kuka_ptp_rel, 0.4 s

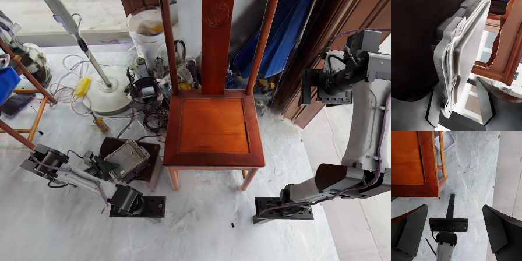R joints -11 86 110 -87 -6 -10, 277 -324 732, 46 2 -89, 0 -100 -2, 87. L joints 69 164 88 -62 56 51, 201 453 285, 62 -69 -38, 27 -27 92, 52. Camera -135 47 1297, 48 1 -88, 1 -100 -1

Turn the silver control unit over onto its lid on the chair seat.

L: PTP_REL {A1 1.28, A2 3.56, A3 5.30, A4 -9.80, A5 1.56, A6 7.16}
L: GRIP(52.5)
